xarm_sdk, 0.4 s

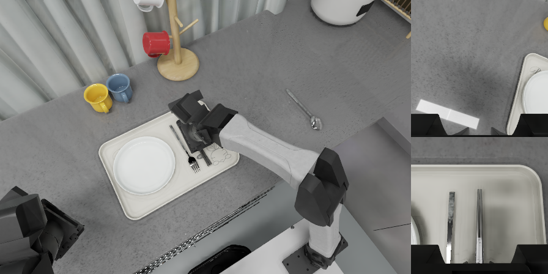R 437 -161 17, 45 -1 -89, -2 -100 0, 30. L 358 209 136, 56 5 -83, 33 -93 16, 30. Camera 153 -3 758, 36 -23 -90, -52 -86 1
right.set_servo_cartesian([436.6, -161.2, 17.4, -179.9, -26.9, -1.2])
right.set_gripper_position(345)
left.set_servo_cartesian([357.7, 209.2, 136.0, 168.7, -32.7, 25.6])
left.set_gripper_position(350)

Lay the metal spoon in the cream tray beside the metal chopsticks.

right.set_servo_cartesian([436.1, -167.8, 70.3, -178.7, -29.7, -1.7])
right.set_gripper_position(390)
left.set_servo_cartesian([357.7, 209.2, 135.9, 168.7, -32.7, 25.6])
left.set_gripper_position(348)
